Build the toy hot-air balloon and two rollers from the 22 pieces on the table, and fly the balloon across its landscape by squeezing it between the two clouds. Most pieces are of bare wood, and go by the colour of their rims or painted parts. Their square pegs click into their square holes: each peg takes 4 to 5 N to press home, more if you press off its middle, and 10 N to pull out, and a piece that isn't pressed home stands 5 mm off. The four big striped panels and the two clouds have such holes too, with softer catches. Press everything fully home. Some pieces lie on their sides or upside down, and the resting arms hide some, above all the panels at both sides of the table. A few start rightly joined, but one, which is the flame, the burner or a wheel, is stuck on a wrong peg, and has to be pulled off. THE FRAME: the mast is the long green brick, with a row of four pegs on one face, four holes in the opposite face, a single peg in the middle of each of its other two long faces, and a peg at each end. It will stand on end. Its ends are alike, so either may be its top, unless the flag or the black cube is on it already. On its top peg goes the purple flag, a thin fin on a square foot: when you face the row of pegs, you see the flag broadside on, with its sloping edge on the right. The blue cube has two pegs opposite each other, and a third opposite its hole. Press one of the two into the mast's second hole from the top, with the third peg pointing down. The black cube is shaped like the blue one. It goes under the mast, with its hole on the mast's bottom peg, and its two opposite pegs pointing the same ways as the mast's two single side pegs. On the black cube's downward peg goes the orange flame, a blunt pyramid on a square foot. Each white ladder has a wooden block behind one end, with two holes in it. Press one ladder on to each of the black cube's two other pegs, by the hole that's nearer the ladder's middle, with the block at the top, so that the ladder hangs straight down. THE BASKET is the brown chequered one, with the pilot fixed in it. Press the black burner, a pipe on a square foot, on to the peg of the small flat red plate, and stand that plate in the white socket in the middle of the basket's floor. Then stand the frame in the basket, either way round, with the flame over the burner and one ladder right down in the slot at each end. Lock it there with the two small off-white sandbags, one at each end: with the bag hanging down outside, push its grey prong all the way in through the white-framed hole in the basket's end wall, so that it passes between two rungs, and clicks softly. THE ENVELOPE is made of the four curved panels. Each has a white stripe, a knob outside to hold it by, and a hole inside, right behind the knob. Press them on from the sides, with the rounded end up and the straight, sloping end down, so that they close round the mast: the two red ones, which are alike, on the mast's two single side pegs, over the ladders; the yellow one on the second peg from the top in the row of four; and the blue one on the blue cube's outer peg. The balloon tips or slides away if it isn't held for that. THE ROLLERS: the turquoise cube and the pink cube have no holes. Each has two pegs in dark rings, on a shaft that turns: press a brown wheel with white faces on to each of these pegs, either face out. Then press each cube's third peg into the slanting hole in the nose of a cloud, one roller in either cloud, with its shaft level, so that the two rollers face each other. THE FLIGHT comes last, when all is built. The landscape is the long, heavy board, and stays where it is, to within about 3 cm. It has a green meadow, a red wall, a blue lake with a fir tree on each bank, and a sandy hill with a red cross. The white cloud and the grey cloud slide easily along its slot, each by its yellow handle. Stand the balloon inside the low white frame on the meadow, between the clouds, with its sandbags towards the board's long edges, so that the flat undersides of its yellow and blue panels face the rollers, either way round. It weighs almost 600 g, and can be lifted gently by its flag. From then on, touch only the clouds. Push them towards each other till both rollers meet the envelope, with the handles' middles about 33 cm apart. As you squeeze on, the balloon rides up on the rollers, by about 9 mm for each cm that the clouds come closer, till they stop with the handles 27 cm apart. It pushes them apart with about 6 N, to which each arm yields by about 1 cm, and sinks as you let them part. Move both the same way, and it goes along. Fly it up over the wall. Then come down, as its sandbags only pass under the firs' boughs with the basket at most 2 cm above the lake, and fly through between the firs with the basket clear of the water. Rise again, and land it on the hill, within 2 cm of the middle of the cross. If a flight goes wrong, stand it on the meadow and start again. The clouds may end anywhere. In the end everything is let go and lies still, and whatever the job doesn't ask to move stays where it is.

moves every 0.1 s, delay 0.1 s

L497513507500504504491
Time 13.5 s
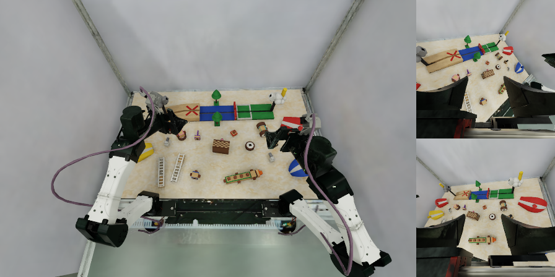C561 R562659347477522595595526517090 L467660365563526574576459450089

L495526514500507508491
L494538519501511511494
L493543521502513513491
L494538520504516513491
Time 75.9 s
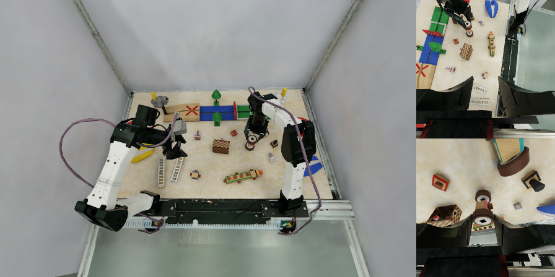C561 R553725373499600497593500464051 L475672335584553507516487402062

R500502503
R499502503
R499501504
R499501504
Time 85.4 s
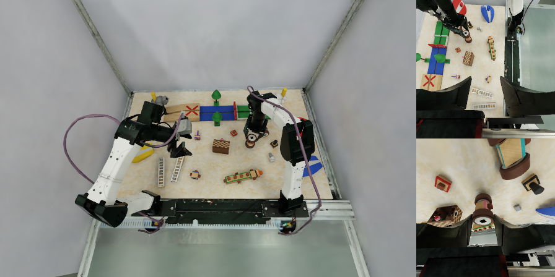C561 R552722376499600499594501466051 L482667337587550502503499400073

R494453491514487512490 L531479513521515493500
R489453488516484514490 L533482512520515493500
R485459486518484516490 L533493508515511494500
R481464489519483516490 L533500506511507495500
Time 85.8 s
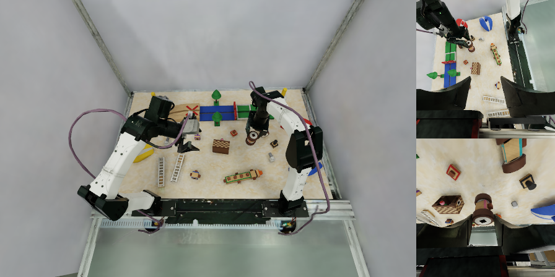C561 R552711372490599509597512479051 L492664339589546497488515402075

R478468490520483517490 L523501506507503496500
R476469491521483517490 L513505507504499498500
R473467492522482518490 L504506509501497500500
R471466492522481519490 L501506508500496501500
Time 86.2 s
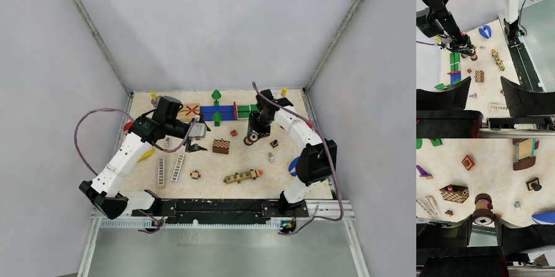C561 R548706366476595522597525495051 L498662339591542494483523404075

R471464493523481519490 L500507506499497501500
R471465493523481519490 L499507505499497502500
R470465492523481519490 L499508505499497502500
R470464492523481519490 L499508505499497502500
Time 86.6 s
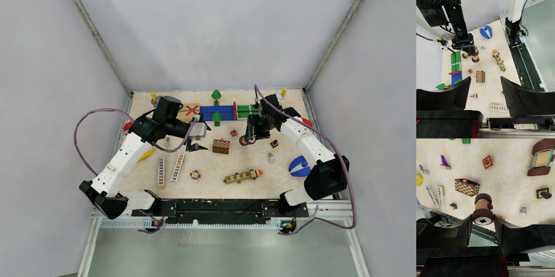C561 R543700362460586532592537515051 L498662339591541494483523404075

R470463492523481519490 L499508505499497502500
R470462491523480519490 L499508505499497502500
R470461490523480520490 L499508505499497502500
R470460489524479520490 L499507504499497502500
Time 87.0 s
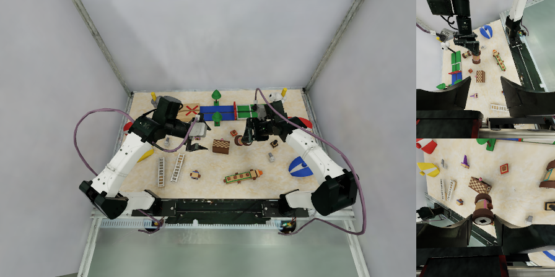C561 R537695359445574538583544535051 L498663339591542495484523404075

R470459488524479520490 L499506503
R470458488524479520490 L500503502
R470457487525479520490
R470458486525479520490
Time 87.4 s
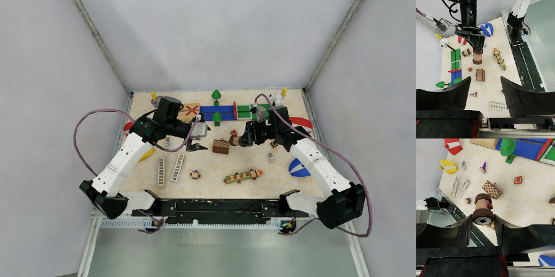C561 R532689355430559540570547554051 L498664340590543497486523404075

R471457485525479520490
R471455484525479520490
R472455484525479520490
R473454482525478520490
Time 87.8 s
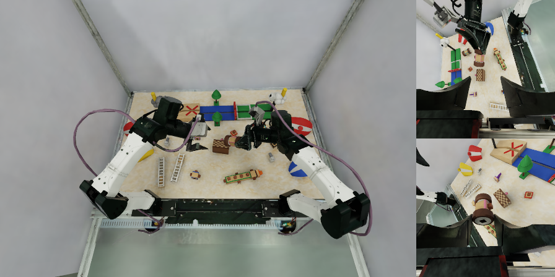C561 R525683351417542537554545571051 L498664340590543497486522404075

R479461487520483516490
R481462487520484515490
R483464486519485514490
R484466484519485514490
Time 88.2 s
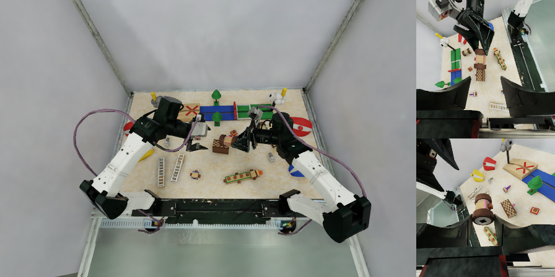C561 R521678348409528531540540582051 L498664340590543497486522404075

R487468487516487512490
R489469488514489511490
R490471489513490510490
R490473487512490509490
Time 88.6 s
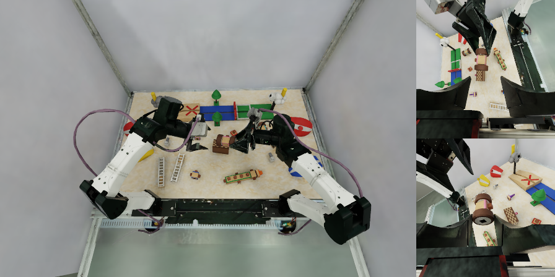C561 R518674347405519526532534589051 L498664340590543497486522404075

R490474486512490509490
R490474487511490509490
R491475487511490509490
R493477489509492508490
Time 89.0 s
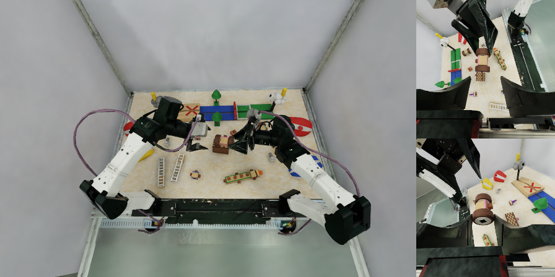C561 R516672345403513522525529592051 L498664340590543497486522404075

R495480490507493507490
R496482491506494505490
R497483492505495504490
R497484492504496504490
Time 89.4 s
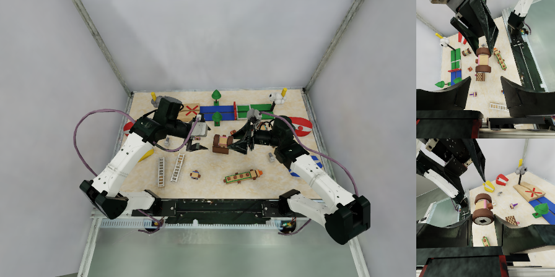C561 R515670344403511520522527594051 L498664340590543497486522404075

R497484493504496504490
R497484493504496504490
R497485493505496504490
R497485493505496504490
R497485493504496504490
R497485493504496504490
R498485493504496504490
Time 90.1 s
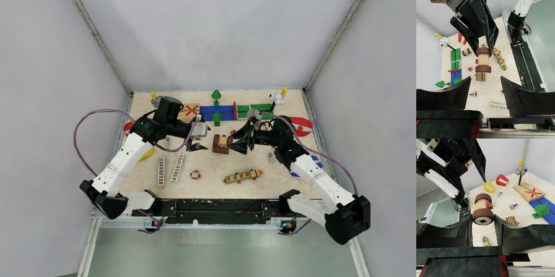C561 R515670344403510520522527594051 L498664340590543497486522404075

R498485493504496504490
R498486493504496504490
R498486493504496503490
R498486493504496503490
R498486493504496503490
R498486493504496503490
R498486493504496503490
R498486493504496503490
R499492497502498502490 L507507502499501499500
R500496499501499501490 L513512504
R501500502500501500490 L517515505498502498500
R501500502 L515510505
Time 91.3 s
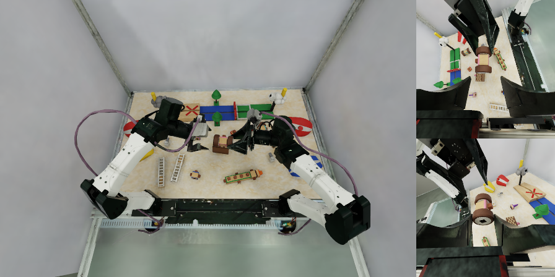C561 R515670344402510520522527594051 L500667340590543495485521403075

R501500502 L514508507
L513506506499501498500
L513506504
L512507504
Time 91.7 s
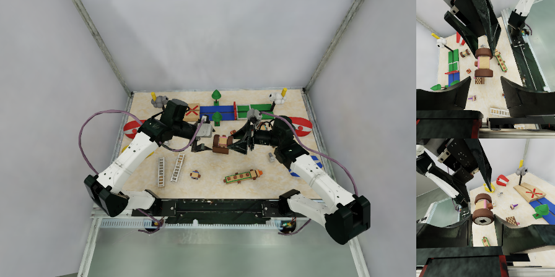C561 R515670344402510520522527594051 L503670342591542494485520403075

L510506504
L509505504499501499500
L509506504
L509507504
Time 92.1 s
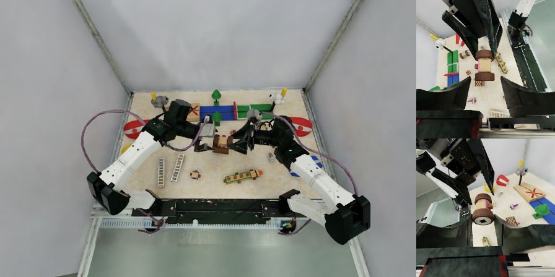C561 R515670344402510520522527594051 L505671343591541494484520403075

L508506502
L505503502
L503502502
L503502501
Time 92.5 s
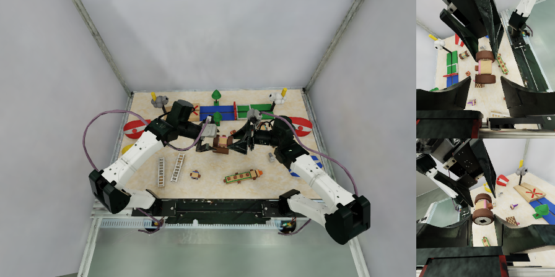C561 R515670344402510520522527594051 L506672343591541493484520403075

L502502501
L502502501
L502501501
L502501501
L502501501
L502501501
L502501501
L502501501
L502501501
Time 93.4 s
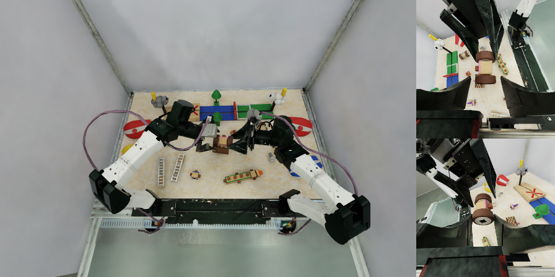C561 R515670344402510520522527594051 L507673343591541493484519403075

hold
hold
hold
hold
L500499501500500499460
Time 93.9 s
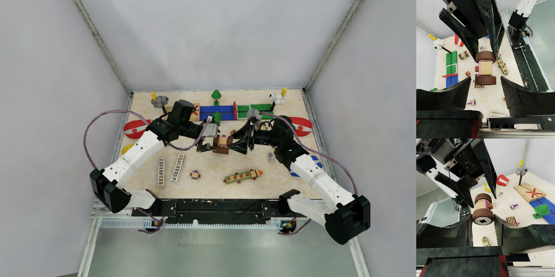C561 R515670344402510520522527594051 L507673343591541493484519403075

L500499500500500499460
L500499500500500499460
L499500500500501499460
L499500499500501499460
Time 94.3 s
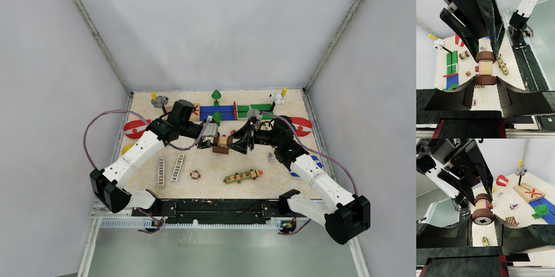C561 R515670344403510520522527594051 L507673343591541493484519403051

L499500499500501499460
hold
hold
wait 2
L500499498
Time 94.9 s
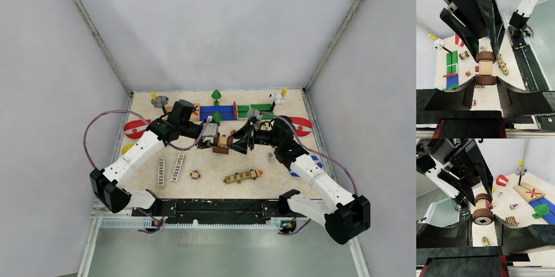C561 R515670344403510520522527594051 L507673343591541493484519403051

L500499497
L500499497
L500499497
L500499497
L500499497
L500499497
L500498497
L500498497
R500499500501500500532 L500498497
R500499500501500500532 L500499498
R500499500500500500530 L500498498
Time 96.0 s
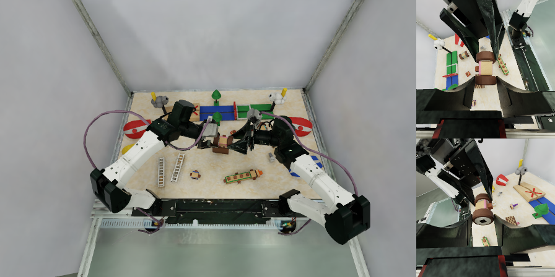C561 R515670344403510520522527594080 L507674343591541493484519403051

L500497498
L500497499
L500497499
L500497499
L500497499
L500497499
L500497499
L500497499
L500497500
L500498500
L500497500
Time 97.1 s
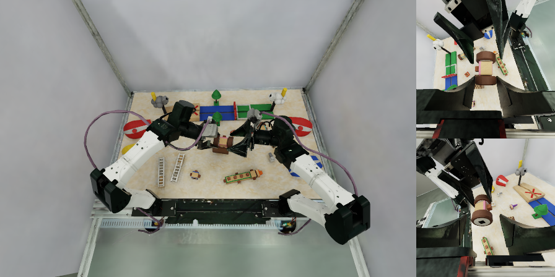C561 R515670344403510520522527594082 L507674343591540492483518403051

L500498500
L500497500
L500497500
L500498500
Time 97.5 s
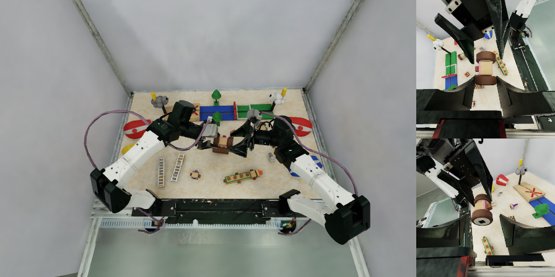C561 R515670344403510520522527594082 L507674343591540492483518403051

L499498500
R500498500 L499498500
R511497498 L487499503500498500490
R523496495 L475500506500497500490
R536495493501502499500 L467503517497490498490
R543495489501503497500 L466505525494484496490
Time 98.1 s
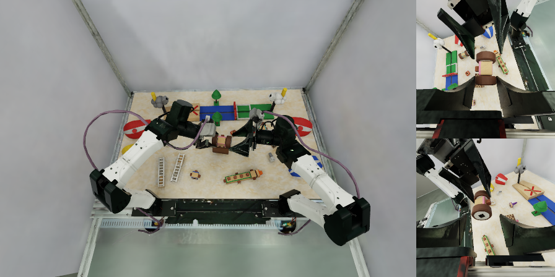C561 R521670345403511524526528592082 L503674346592540495487518402051

R539506496500505494500 L473507528492482495490
R534517506497508491500 L480504531492482493490
R525524510495507491500 L487500528494484493490
R522530516494509490500 L488498529494484493490
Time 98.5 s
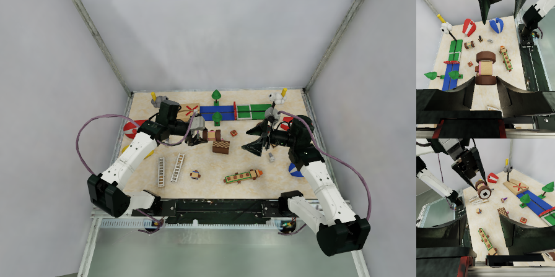C561 R533670346407516533536526589082 L495678354592537508505510401051

R522531522495511489500 L487497530494483493490
R520528524497512490500 L487497529495484493490
R523528528497514489500 L485500532494482494490
R525529530498516488500 L485502534494481494490
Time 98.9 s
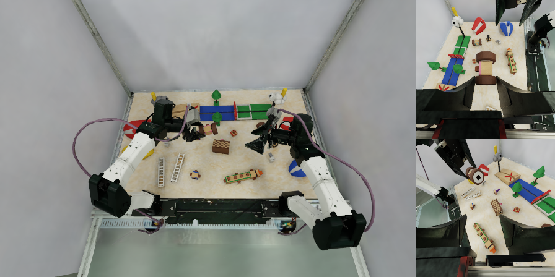C561 R539679353413526541548529583082 L491679361593533519519503402051

R523525527499514489500 L486502533495482495490
R524526530498515488496 L484505537494480495490
R526527532498516488500 L482508540493478495490
R525524530498515489500 L483508538493479496490
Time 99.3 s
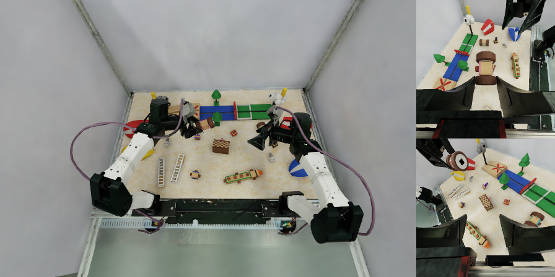C561 R545687360422536551561527574079 L488679368591529530532496405051

R527525532499516488500 L482508540493478496490
R527524534500516487500 L481507541493478496490
R525520532501515488500 L481507539494479496490
R527519535501516488500 L479508540493478496490
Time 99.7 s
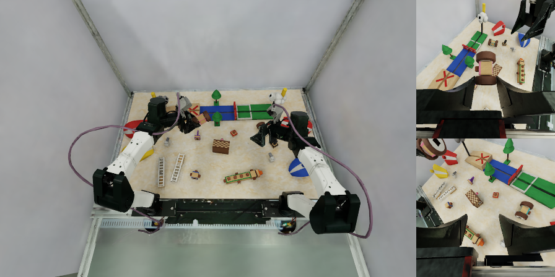C561 R551696368434548558574525563079 L484681377586529542547488412051

R529519537502517487500 L479508541493477495490
R527515536503516488500 L480506538494478495490
R528518537502516488500 L479506540494477495490
R529518538502517488500 L477506542494476495490
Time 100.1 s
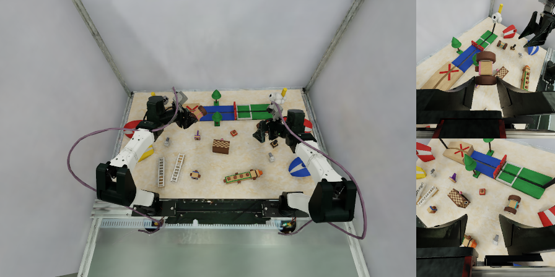C561 R558703375448557564584518552079 L480684386580530552559480422051

R525514536503515489500 L479505539495478496490
R527516536502516489500 L477504541495477495490
R527516537502517488500 L476499543496476495490
R526513535503516489500 L478494541498478495490
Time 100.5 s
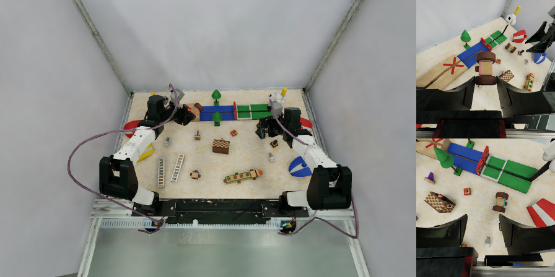C561 R565711383464564568591510539079 L476690393571534561570471435051

R523520532503517489500 L475492546498476495490
R520526527503517490500 L474490549498474494490
R514520522503513492500 L477487544500477495490
R509525514503509495500 L474489546499475494490
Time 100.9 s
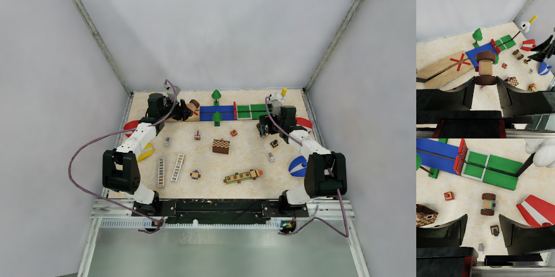C561 R571719390480568570596502526079 L471693402561537570579464450051

R506527508504506497500 L472491548498474494490
R504522505504504498500 L469491554497471493490
R502518501502502499500 L466493557497469493490
R500508501 L463496554496468493490
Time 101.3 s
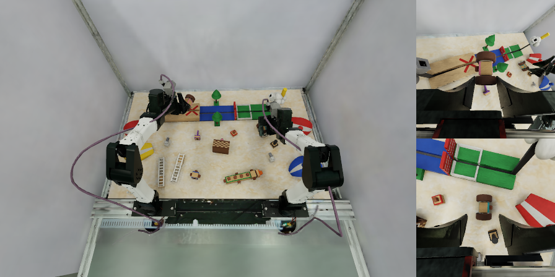C561 R573725392484568571597500523079 L466694413548540578585457469051

R500503501503501499500 L462498550495468493490
R500504499 L468496538497474495490
R500505498 L466499527498478496490
R500506497 L467500518499482497490
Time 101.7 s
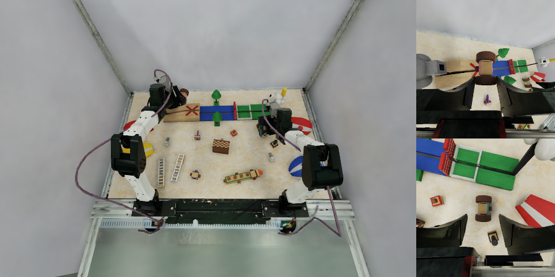C561 R573724393484566573597499523079 L460697423534543583587452490051

R500506497 L466500517499484498490
R500506497 L471500515500486499490
R500506497 L475501513501489499490
R500506497 L478499512502492500490
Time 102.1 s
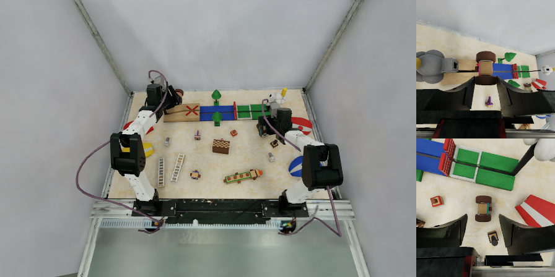C561 R573724393484566573597499523079 L454699425528545585587450498051

R500506497 L479498511503493500490
R500506497 L479500511503494500490
R500504498 L482501510503495500490
R500502499 L484502509503496500490
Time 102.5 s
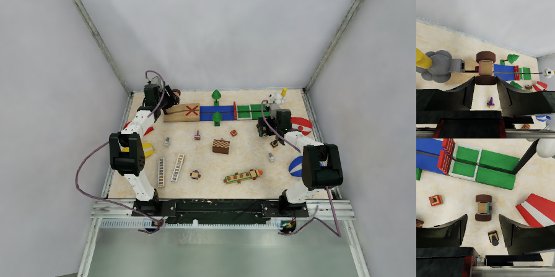C561 R573725393484566573597498522079 L450699426526545585587450501051

R500502499 L484503508503496501490
R500503498 L486503508503496501490
R500503498 L488502508503496501490
R500503498 L490501508503496501490
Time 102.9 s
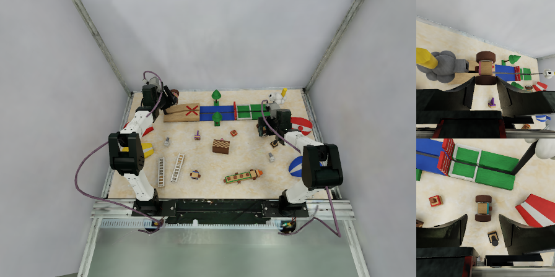C561 R573725393485566573597498522079 L448700426525545585586450501051

R500503498 L491500508503496501490
R500503498 L491501508503496501490
R500502498 L491501508503496501490
L491501507503496501490
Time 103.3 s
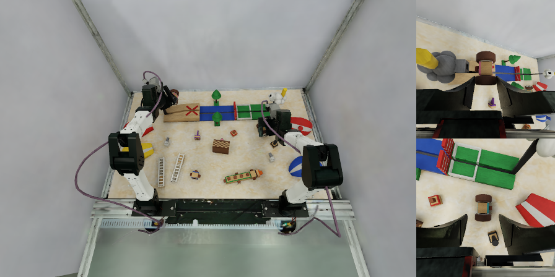C561 R573726392485566573597498522079 L448700426525545586586450501051

L491501507502496501490
L491501507502496501490
L491500508503496501490
L491500508503496501490
L491500508503496501490
L491500508502496501490
L491500508502496501490
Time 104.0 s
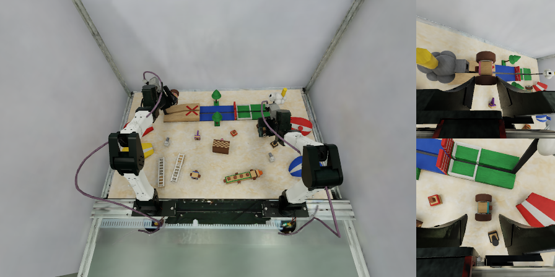C561 R573726392485566573598498522079 L448700426525545586586449501051

L491500507502496501490
L492498506502497501490
L492497506503497501490
L492497506503497501490
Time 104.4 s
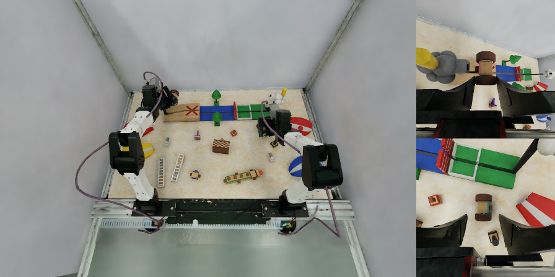C561 R573726392485566573598498522079 L448701426525545585586450501051

L492497506503497501490
L493498506502497501490
L493498505502497501490
L494499505502497501490
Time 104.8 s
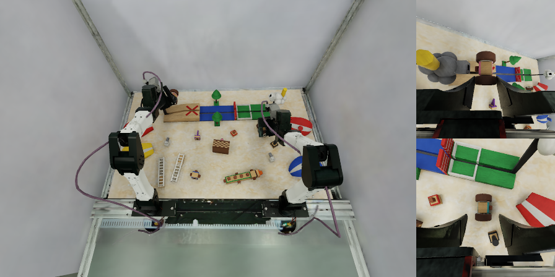C561 R573726392485566573598498522079 L447701427525544586586449501051

L494499504502497501490
L494499504501497501490
L495500504501497501490
L495500503501497501490
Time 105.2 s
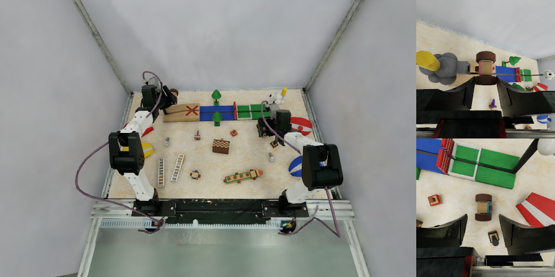C561 R573726392485566573598498522079 L447700427525544586586449501051

L494500503501497501490
L495500504501497501490
L495500503501497501490
L494500503501497501490
L494500503501497501490
L494500504501497501490
R500508500 L494500504501497501490
R500515500 L494500504501497501490
R500520500 L494500503501497501490
R500518502 L495500503501497501490
R500518502 L495500503501497501490
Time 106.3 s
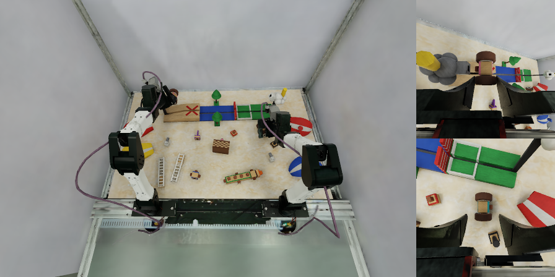C561 R573729392485566574598498522079 L447700427525544586586449501051

R500516502 L495501503
R500516502 L495501503
R500517501 L495501503
R500514501 L495501502
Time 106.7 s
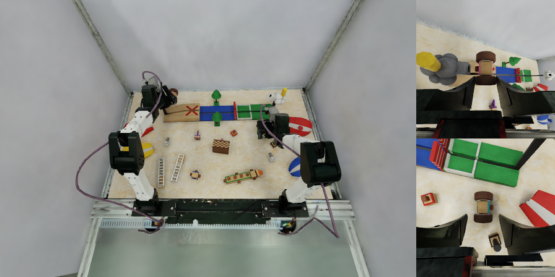C561 R573732392485565574598498522079 L447700427525543587586450501051

R500513501 L495501502
R500514501 L495501502
R500514500 L495501502
R500514499 L496501502
